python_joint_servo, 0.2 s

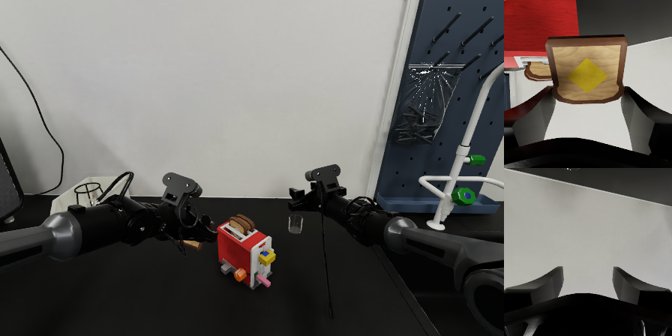R joints 10 119 -86 -35 -21 28, 593 -159 215, 92 36 -14, -37 93 -7, 64. L joints -23 102 -76 11 16 -7, 476 116 190, 80 -31 -51, 41 91 10, 67. Camera -1 -16 531, 92 0 -39, 0 -100 0
right.servo_j([0.182, 2.083, -1.501, -0.615, -0.361, 0.493])
right.gripper.move(0.064)
left.servo_j([-0.396, 1.782, -1.322, 0.191, 0.271, -0.116])
left.gripper.move(0.067)

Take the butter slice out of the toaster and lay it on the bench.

right.servo_j([0.184, 2.206, -1.684, -0.580, -0.285, 0.502])
left.servo_j([-0.379, 1.841, -1.438, 0.142, 0.548, -0.032])
left.gripper.move(0.027)
